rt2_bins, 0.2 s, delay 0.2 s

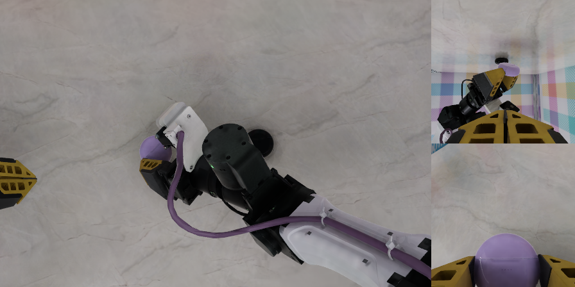R 385 61 69, 49 72 -49, 72 -65 -23, 49. L 345 231 133, 16 -82 -56, 98 19 0, 0. Camera 180 -3 780, 28 -3 -96, -10 -100 0

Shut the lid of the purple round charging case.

0 129 114 122 115 138 105 235 128 128 128 128 128 128 255
